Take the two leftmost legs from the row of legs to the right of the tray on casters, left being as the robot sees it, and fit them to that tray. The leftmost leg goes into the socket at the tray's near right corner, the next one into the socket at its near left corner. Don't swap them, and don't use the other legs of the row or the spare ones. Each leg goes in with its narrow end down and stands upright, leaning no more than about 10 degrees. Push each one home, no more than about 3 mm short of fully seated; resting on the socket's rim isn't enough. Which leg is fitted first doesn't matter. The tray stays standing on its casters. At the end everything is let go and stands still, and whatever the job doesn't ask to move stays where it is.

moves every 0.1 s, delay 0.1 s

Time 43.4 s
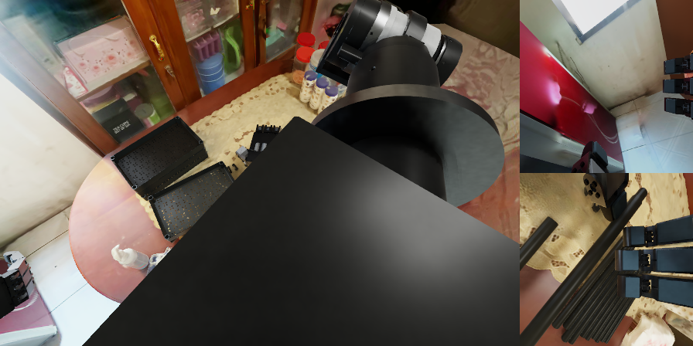C562 R504711384511599508424513437011e545640316 L314685248405532505510514598114e387633183 E448562

R501486498
R501487498
R501488498
R502487497
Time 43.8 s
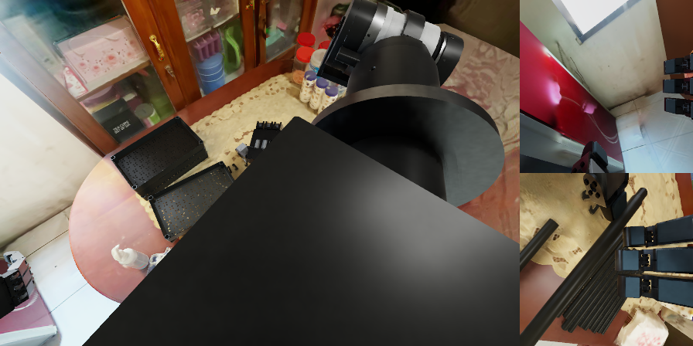C562 R504705383511599508424513436011e550640315 L314685248405532505510514598114e387633183 E448562

R502487496
R502487496
R502487497
R502487497
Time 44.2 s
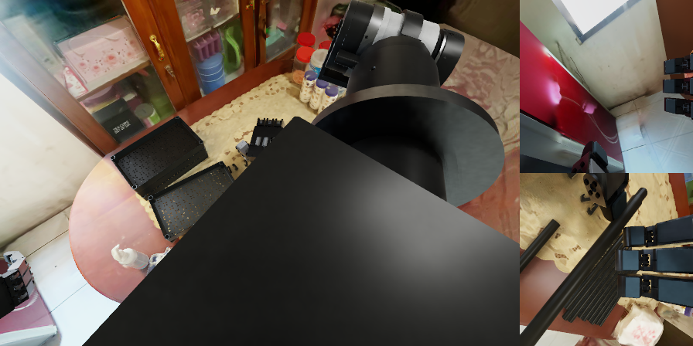C562 R505700382511599508424513437011e554639313 L314685248405532505510514598114e387633183 E448562

R502488496
R502491497
R502491497
R502489496
